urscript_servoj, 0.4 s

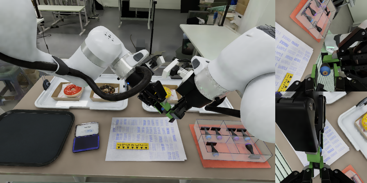R joints 62 -45 -24 -163 -17 147 -2, 307 -122 178, 25 38 -89, 84 -55 0, 14. L joints -25 3 -15 -121 -62 116 40, 323 -97 187, -43 -70 -58, -48 -36 80, 38. Camera -65 3 573, 78 -1 -63, 1 -100 3
servoj([1.0870, -0.7796, -0.4212, -2.8400, -0.3037, 2.5710, -0.0321]) # right
rq_move(213) # right
servoj([-0.4397, 0.0560, -0.2593, -2.1189, -1.0894, 2.0315, 0.7021]) # left
rq_move(145) # left

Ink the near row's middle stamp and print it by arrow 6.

rq_move(254) # right
servoj([-0.4396, 0.0578, -0.2588, -2.1177, -1.0909, 2.0293, 0.7004]) # left
rq_move(255) # left
